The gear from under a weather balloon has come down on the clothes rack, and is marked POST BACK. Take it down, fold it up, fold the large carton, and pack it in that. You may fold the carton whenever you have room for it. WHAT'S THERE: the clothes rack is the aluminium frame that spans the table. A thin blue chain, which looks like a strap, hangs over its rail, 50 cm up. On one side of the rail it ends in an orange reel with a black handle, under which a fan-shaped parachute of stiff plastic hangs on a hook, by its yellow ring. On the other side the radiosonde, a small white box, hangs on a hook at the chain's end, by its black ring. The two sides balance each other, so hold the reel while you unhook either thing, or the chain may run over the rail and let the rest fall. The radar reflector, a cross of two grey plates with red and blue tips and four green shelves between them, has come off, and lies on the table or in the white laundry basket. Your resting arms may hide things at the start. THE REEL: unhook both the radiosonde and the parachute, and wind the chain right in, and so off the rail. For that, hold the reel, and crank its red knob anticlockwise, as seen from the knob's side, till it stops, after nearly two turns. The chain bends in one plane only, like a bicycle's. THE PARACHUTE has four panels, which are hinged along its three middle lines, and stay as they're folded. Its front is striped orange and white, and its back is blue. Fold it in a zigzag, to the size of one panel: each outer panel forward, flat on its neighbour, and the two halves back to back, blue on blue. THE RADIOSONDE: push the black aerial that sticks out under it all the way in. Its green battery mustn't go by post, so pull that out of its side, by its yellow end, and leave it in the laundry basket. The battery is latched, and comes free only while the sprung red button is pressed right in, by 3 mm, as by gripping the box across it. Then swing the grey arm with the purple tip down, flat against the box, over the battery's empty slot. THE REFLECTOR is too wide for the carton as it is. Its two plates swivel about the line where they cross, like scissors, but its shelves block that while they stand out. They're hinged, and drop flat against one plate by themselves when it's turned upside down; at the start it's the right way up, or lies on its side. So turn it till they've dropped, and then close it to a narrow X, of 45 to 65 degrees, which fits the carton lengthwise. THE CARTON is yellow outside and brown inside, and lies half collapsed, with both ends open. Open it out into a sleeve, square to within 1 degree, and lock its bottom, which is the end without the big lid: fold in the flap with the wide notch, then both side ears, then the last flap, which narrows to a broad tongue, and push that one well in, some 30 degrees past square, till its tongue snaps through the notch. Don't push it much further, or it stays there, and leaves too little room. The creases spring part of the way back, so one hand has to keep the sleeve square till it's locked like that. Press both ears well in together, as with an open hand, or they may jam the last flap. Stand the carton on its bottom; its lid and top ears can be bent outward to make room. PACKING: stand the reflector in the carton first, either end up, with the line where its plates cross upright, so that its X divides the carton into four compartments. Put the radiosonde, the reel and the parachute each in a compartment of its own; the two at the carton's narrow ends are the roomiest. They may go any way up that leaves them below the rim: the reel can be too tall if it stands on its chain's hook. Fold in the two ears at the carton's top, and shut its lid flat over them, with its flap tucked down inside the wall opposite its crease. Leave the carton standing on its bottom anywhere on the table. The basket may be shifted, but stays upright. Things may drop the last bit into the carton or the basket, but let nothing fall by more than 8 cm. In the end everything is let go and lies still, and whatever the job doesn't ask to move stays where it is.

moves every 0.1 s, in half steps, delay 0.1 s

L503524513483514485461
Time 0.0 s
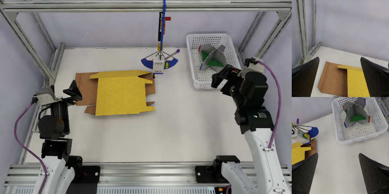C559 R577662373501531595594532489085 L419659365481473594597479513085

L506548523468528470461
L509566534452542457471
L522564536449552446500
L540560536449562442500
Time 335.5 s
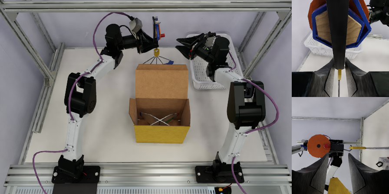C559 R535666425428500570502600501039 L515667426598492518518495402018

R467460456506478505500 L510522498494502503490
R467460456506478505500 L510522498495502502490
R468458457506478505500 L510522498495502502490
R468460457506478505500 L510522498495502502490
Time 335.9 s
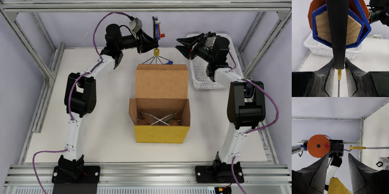C559 R535666425428500570502600501039 L515667426598492518518495402018

R468460457506478505500 L509522500494502503490
R467460456506478505500 L509522500494502503490
R467460456506478505500 L507520499495502502490
R467458456506478505500 L508518497495502502490
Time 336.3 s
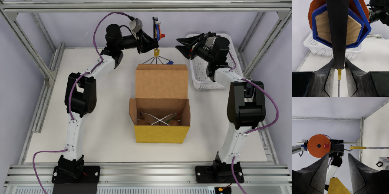C559 R535666425428500570502600501039 L515668426598493518517495402018

R468458457506478505500 L508518497
R468460457506478505500 L507518499
R468458457506478505500 L507518499
R467460456506478505500 L507518499
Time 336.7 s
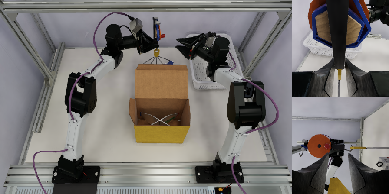C559 R535666425428500570502600501039 L515668426598493517517495402018

R467458456506478505500 L507516499
R467460456506478505500 L506514497
R468460457506478505500 L505512498
R468460457506478505500 L505510498
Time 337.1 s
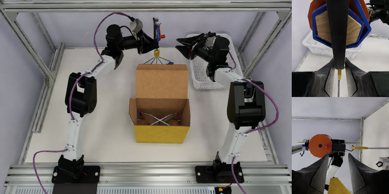C559 R535666425428500570502600501039 L515669426598493517517494402018

R468460457506478505500 L505510498
R467460456506478505500 L505510498
R467460456506478505500 L505510498
R472462458506480505500 L503510499
R474468464506482505500 L503508499
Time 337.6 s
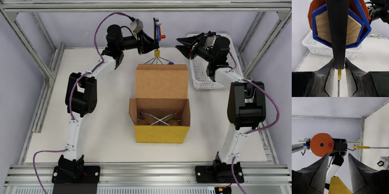C559 R535665424428500569501600502039 L516669425598493517516494402018

R473474466504482505500 L500506500
R475476467504482505500 L499506502
R475476467504482505500 L499506502
R475476467504482505500 L499506502
R475476467504482505500 L497504501
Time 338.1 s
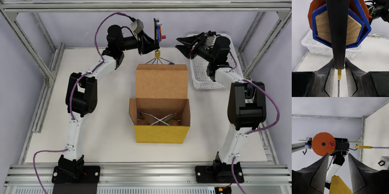C559 R535664424427499569501600502039 L516669425598493517516493402018

R475476467504482505500
R475476469505484503500
R478476473505486503500
R479478476505488503500
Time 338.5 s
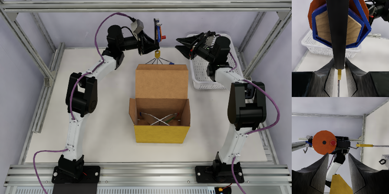C559 R534664423426499567501600502039 L516670425598493517516493402018

R479478476505488503500
R479480476505488503500
R479480476505488503500
R479480476505488503500
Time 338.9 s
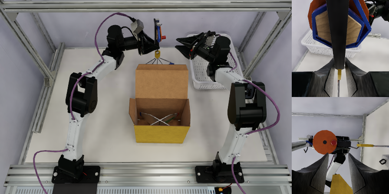C559 R534664423426499567501600502039 L516670425598494517516493402018

R479478476505488503500
R479478476505488503500
R480480478505488503500
R481484481504490502500
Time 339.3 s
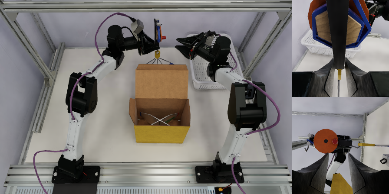C559 R534663422425498566500600503039 L516670425598494517516493402018

R481488484504490502500
R481488484502492501500
R481488484502492501500
R481488484502492501500
R481490484501492503500
R483492485501492503500
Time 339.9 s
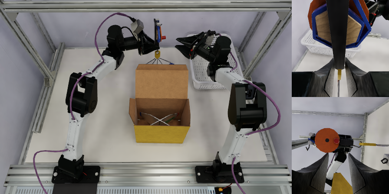C559 R534662422425498566500600504039 L516670425598494517516492402018

R484492487502492501500
R488492489502494501500
R489492490502494501500
R509472473482480504513 L476502499498496504490
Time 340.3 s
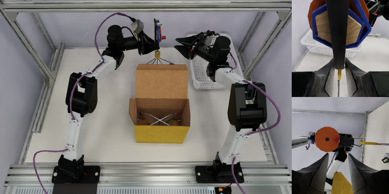C559 R533662421424498565500600503039 L516670425598494517516492402018

R529454457460468508513 L451502499498494508490
R515424436448458509509 L429504497497492510490
R498396425449458507500 L409484498503490511490
R452394410458460503500 L400460498511488510490
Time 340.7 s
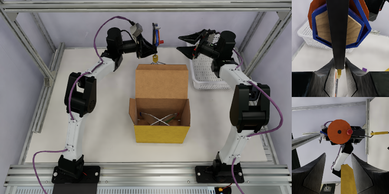C559 R535656417418504557497599489052 L512677425598499519518485403018

R415410399462462500500 L402450494515490510490
R391434396468468492500 L408454486514492512490
R385450400475474487500 L413468482511494513490
R392462399487480477500 L414482480506492514490
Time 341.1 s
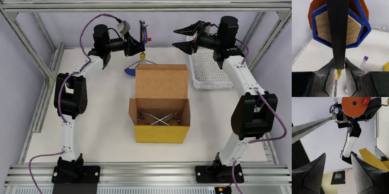C559 R524640404410510541500597477052 L497674426597503525526487404018

R402468398500488470500 L413488477504492513490
R419482391515490458500 L415488474503492515490
R432494384528492449500 L415486469505492516490
R457514388542488441500 L416484461507494517490
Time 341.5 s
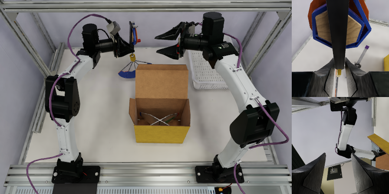C559 R508634387408521533515597479052 L485675425595510531532487406018

R478532394549486435500 L420484454505494516490
R500548408556480432500 L425488445504494518490
R514560421558476431500 L430490439502492517490
R522564432560468432500 L439494430502492519490
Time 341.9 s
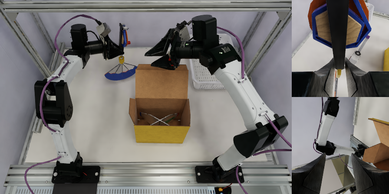C559 R502635370413537533541591505052 L473674420592518536538489408018

R524562440562464433500 L444496426502490519490
R510554458563462436500 L453496422503490520490
R497550471562462437500 L458498420502490519490
R458538499553476451500 L468500418502490519490
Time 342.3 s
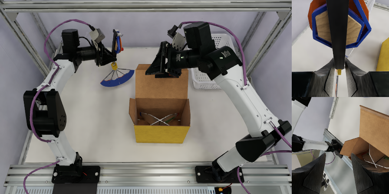C559 R504642360421553532562570537052 L466674409588526540544491410018

R425536524542490463500 L473500418502488519490
R389534553522512484500 L480504417500488518490
R367528571506528501500 L484504417500488518490
R400512563503528508500 L492504419501490516490
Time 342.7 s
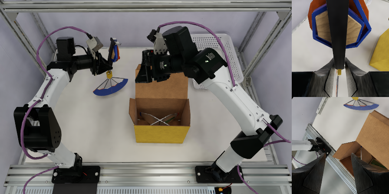C559 R493646359427559536567551554052 L463674397583533545550493413018

R438494549503522511500 L499506419501492516490
R474484532504516509500 L505508417499492515490
R486478522504510509500 L508508419499492515490
R486480518503506508500 L507508420497492514490
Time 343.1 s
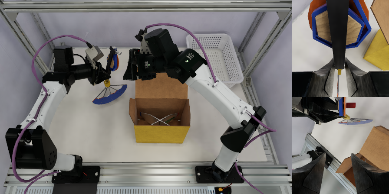C559 R485649364431558542572551548052 L462673384578539549555497416018

R486482513503504506500 L507510420497490514490
R485484512503502506500 L508512423495490513490
R486486513503502506500 L509514421494488512490
R486488511502502505500 L503512447493490510490
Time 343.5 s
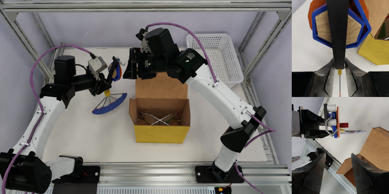C559 R485648365431558543572551547052 L465673372574543552557501418018

R486488511 L498514474493492505490
R486490511 L493516496494494503490
R486488511 L493518505492496503490
R487490511 L495516504495498502490
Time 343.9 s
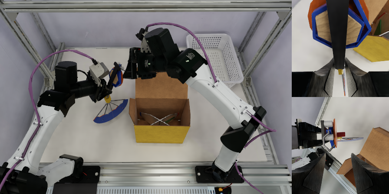C559 R485648365431557543572552547052 L465672366571546553559502419018

R486490511 L497514505
R486492511 L499512506
R487492511 L499512506
R486492511 L499510506
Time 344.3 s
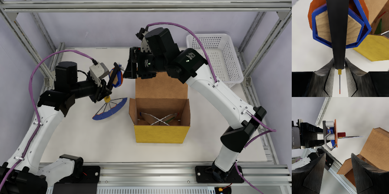C559 R485648365430557544572552547052 L465673366571547553559502419018

R486492509 L499510506
R486492509 L499510506
R487494511 L499510506
R486494511 L499510506
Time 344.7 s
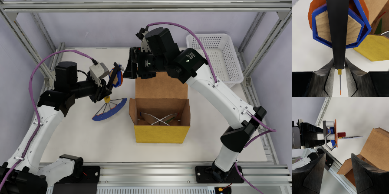C559 R485648365430557544572552547052 L465673366571547553559502419018

R486494511 L499510506
R486492509 L498506504
R486494509
R486494511
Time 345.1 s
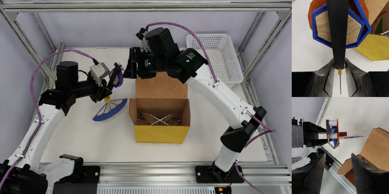C559 R485648365430557544572552547052 L465674366570548552559501419018

R487494511
R486494509
R486494509
R487492511
R487494511
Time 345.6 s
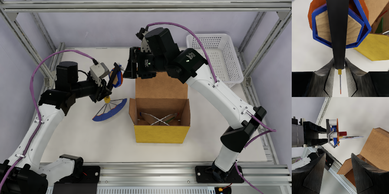C559 R485648365430557544572552547052 L465675366570548553560501420018

R486494509
R486492509
R486494511
R486494511
R486494511
R486494509
R488492510
R488496510
R486498509
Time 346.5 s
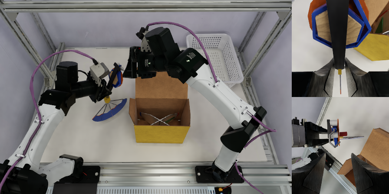C559 R485647365430557544572552547052 L465675366570548553560501420018

R488498510
R488498510
R488498510
R488500510
R486502509
R489504508
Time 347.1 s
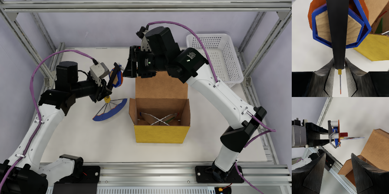C559 R485646365430556544571552547052 L465674366570548553559501420018

R489504508
R489504508
R489504508
R490504506
R490506506
